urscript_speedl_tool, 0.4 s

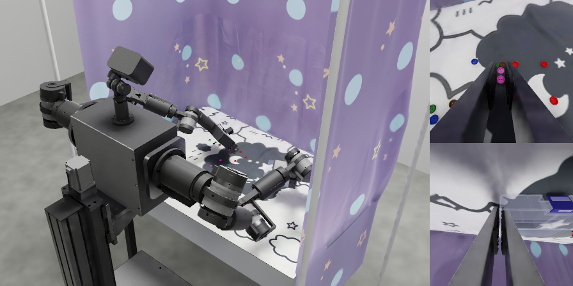R 323 1232 1530, 18 82 54, -95 1 30, 2. L 81 1231 1780, 58 76 29, 45 0 -89, 10. Camera 1260, 0 56 83, 100 0 0

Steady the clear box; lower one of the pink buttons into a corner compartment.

speedl(in_tool([0.000, 0.008, -0.002, 0.00, 0.00, 0.00]), a=5) # right
rq_move(255) # right
speedl(in_tool([0.044, 0.199, -0.038, -0.20, 0.36, 0.30]), a=5) # left
rq_move(241) # left
